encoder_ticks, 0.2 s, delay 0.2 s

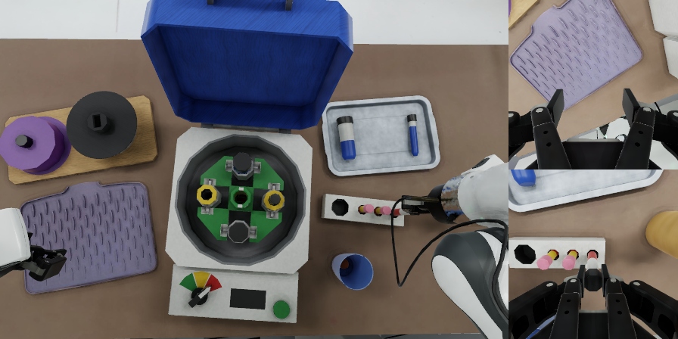R joints 37 -11 -31 -133 -7 122 16, 473 -361 135, -2 0 -100, -10 -100 0, 23. L joints -8 -29 -2 -129 -1 101 19, 400 359 272, -1 0 -100, -44 -90 0, 65. Camera 444 9 851, 16 -2 -99, 0 -100 2
2464,1919,1694,535,1969,3431,2236,23,1954,1720,2024,575,2038,3198,2268,65

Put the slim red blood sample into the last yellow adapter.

2475,1859,1742,633,1958,3290,2282,0,1954,1720,2024,575,2038,3198,2268,65
